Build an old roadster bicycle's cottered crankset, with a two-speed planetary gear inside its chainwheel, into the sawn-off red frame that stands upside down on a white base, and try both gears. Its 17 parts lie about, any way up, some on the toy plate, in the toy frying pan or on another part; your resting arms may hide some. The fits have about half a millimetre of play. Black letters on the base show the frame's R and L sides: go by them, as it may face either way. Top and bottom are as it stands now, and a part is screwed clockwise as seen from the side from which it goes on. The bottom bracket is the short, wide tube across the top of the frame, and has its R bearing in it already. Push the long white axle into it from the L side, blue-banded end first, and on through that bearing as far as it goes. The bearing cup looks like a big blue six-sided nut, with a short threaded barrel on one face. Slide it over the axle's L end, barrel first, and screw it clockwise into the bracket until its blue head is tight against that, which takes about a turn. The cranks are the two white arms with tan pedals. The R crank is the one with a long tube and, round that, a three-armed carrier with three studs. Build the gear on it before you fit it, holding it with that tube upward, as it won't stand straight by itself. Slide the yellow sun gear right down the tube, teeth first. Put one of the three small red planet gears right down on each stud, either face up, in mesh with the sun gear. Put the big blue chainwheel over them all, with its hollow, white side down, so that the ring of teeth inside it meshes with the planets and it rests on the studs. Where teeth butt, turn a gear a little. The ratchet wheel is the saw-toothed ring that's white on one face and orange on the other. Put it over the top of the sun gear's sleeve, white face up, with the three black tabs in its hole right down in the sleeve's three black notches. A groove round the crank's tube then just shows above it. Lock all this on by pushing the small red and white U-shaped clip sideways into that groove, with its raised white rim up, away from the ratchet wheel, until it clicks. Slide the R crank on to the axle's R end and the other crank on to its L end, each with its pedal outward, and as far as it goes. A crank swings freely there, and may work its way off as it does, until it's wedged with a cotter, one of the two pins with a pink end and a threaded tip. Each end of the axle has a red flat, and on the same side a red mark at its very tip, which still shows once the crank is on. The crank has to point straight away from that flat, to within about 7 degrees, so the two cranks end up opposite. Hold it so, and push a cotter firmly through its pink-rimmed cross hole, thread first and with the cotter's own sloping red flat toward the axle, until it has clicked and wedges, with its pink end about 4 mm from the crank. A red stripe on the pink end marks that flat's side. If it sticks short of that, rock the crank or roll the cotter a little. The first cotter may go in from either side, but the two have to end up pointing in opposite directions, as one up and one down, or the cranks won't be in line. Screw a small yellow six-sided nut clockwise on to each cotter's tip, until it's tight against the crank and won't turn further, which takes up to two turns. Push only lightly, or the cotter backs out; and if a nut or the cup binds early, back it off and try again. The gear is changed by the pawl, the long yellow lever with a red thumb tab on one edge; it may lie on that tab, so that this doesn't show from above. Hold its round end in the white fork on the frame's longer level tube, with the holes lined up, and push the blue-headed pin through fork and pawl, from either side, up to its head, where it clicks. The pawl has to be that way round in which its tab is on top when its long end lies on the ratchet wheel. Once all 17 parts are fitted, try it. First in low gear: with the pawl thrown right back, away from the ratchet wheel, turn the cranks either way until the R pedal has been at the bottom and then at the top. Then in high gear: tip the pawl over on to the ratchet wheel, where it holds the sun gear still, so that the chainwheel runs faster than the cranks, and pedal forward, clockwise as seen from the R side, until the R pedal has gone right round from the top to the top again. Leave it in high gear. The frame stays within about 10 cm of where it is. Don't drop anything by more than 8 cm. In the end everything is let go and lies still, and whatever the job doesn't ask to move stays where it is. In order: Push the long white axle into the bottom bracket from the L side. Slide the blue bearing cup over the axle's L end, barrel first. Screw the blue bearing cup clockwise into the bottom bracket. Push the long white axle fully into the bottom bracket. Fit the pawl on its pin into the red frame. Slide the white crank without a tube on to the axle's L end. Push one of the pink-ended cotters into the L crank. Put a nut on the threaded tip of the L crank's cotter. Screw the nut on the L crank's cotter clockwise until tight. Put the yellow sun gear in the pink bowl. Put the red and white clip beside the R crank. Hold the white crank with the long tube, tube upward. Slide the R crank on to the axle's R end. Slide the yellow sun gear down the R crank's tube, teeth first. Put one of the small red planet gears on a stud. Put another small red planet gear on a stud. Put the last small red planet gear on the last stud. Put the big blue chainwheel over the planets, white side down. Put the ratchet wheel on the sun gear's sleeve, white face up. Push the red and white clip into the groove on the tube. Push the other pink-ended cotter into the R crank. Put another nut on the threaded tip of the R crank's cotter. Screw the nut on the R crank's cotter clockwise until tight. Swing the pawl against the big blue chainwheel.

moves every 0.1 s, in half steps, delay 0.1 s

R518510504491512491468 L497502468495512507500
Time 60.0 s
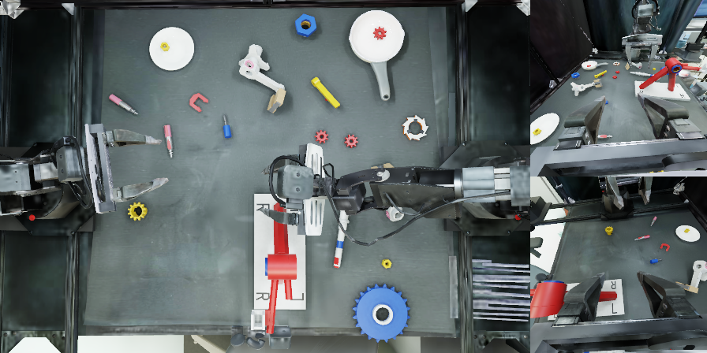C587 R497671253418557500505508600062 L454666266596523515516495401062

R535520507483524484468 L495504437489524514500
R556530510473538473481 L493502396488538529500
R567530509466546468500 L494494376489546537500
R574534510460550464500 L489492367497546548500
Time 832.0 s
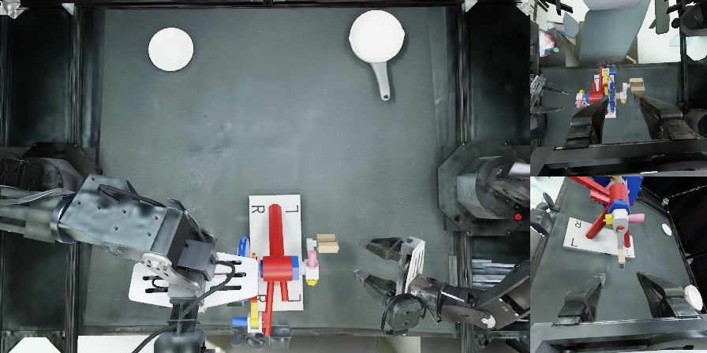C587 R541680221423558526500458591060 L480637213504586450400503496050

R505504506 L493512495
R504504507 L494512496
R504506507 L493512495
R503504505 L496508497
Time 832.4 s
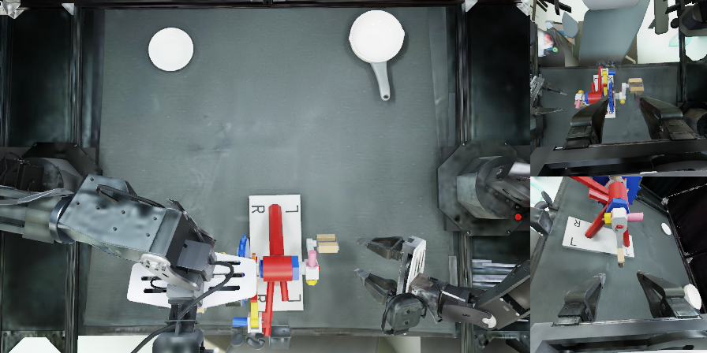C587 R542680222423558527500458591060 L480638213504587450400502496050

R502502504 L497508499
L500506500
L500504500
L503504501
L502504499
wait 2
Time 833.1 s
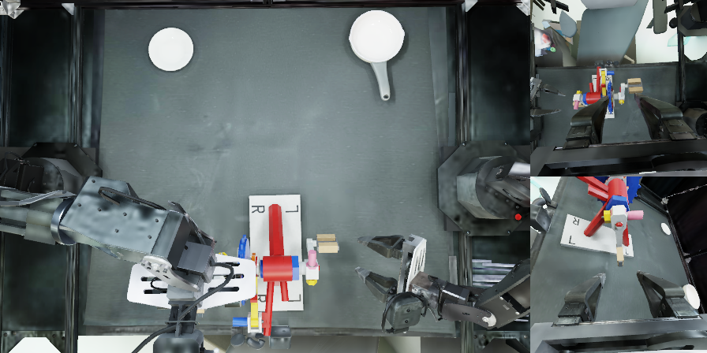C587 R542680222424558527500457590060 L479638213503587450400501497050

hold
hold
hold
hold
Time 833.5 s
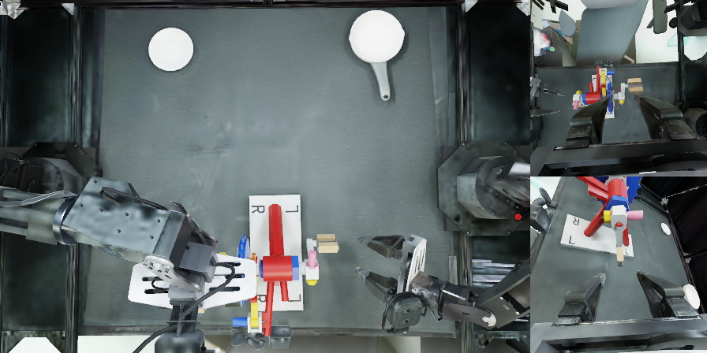C587 R542680222424558527500457590060 L479639213502587450400501497050

hold
hold
hold
hold
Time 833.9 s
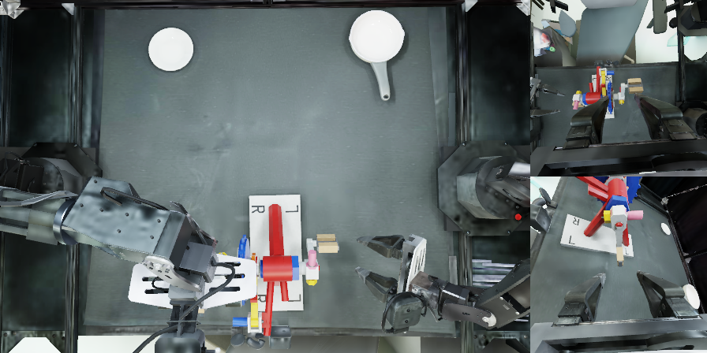C587 R542680222424558527500457590060 L479639213502587450400501497050

hold
hold
hold
hold
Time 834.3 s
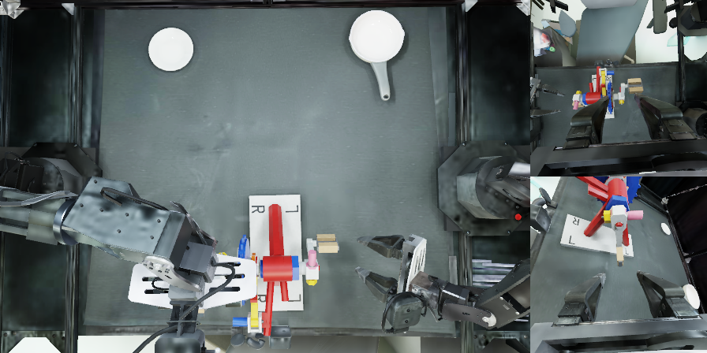C587 R542680222424558528500457590060 L479639213502587450400501497050

done
